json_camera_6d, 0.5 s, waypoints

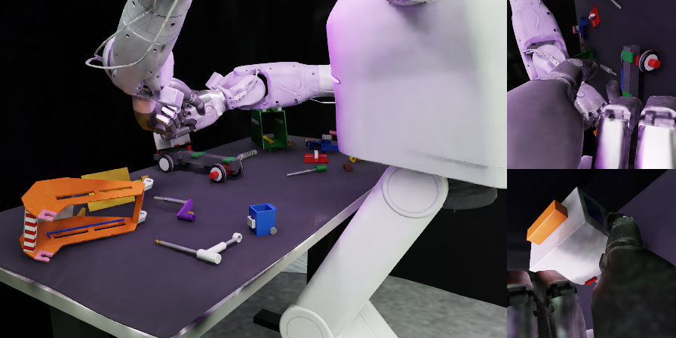R -212 -113 1262, -78 22 58, 54 -22 81, 74, tips -49 -53 203, -48 -140 201, -18 -75 99, 1 -78 91, 19 -87 80. L -121 -111 1008, 78 31 55, -62 54 57, 20, tips -42 81 195, -40 108 195, -17 75 101, 3 76 93, 21 82 84. Camera 338, 0 -97 -26
{"right": {"position": [-0.212, -0.113, 1.262], "rotation": [-0.309, -0.950, -0.053, 0.543, -0.222, 0.810], "gripper": 0.074, "thumb": [-0.049, -0.053, 0.203], "index": [-0.048, -0.140, 0.201], "middle": [-0.018, -0.075, 0.099], "ring": [0.001, -0.078, 0.091], "little": [0.019, -0.087, 0.080]}, "left": {"position": [-0.121, -0.111, 1.008], "rotation": [0.126, 0.781, -0.612, -0.619, 0.544, 0.567], "gripper": 0.020, "thumb": [-0.042, 0.081, 0.195], "index": [-0.040, 0.108, 0.195], "middle": [-0.017, 0.075, 0.101], "ring": [0.003, 0.076, 0.093], "little": [0.021, 0.082, 0.084]}}

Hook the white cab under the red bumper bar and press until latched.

{"right": {"position": [-0.208, -0.109, 1.261], "rotation": [-0.249, -0.963, -0.103, 0.542, -0.227, 0.809], "gripper": 0.032, "thumb": [-0.049, -0.053, 0.203], "index": [-0.048, -0.140, 0.201], "middle": [-0.018, -0.075, 0.099], "ring": [0.001, -0.078, 0.091], "little": [0.019, -0.087, 0.080]}, "left": {"position": [-0.121, -0.111, 1.008], "rotation": [0.125, 0.781, -0.611, -0.621, 0.543, 0.566], "gripper": 0.022, "thumb": [-0.041, 0.082, 0.195], "index": [-0.040, 0.108, 0.195], "middle": [-0.017, 0.075, 0.101], "ring": [0.003, 0.076, 0.093], "little": [0.021, 0.082, 0.084]}}
